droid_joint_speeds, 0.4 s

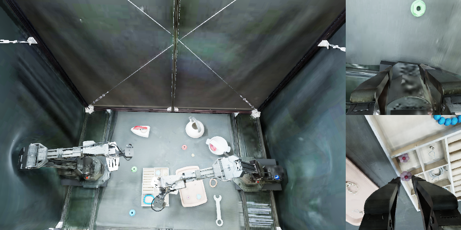R joints 9 36 -19 0 72 -61, -87 29 51, 1 -1 -100, 32 95 -1, 15. L joints 12 -35 50 0 75 -2, 35 318 131, 0 0 -100, -98 -22 0, 39. Camera -221 12 1251, 44 -1 -90, 2 -100 2

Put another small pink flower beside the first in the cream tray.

[-0.02, 0.04, 0.01, 0.00, -0.05, -0.02, 1.00, 0.00, 0.00, 0.00, 0.00, 0.00, 0.00, 0.35]
